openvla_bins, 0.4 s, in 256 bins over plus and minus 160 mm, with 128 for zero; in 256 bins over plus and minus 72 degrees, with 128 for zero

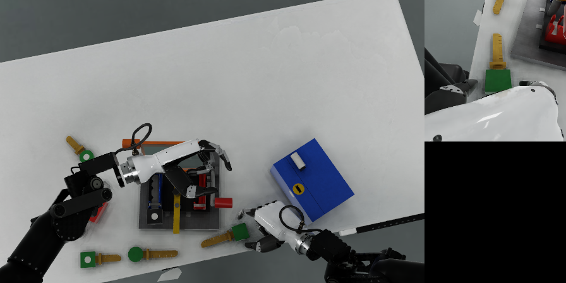R 76 214 1246, -69 38 61, -29 -93 24, 56, tips -18 109 204, -16 185 218, -32 110 174, -53 115 167, -72 125 156. L 14 70 979, 84 47 -27, 53 -82 20, 40, tips 29 109 190, 32 184 200, 39 126 148, 60 131 142, 81 134 135. Camera 1276, 0 -25 -97

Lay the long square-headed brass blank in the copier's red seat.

124 129 132 128 128 128 176 128 128 128 128 128 128 128 128 128 128 128 128 128 128 128 128 128 128 128 128 128 135 128 128 128 128 128 128 128 128 128 128 128 128 128 128 128
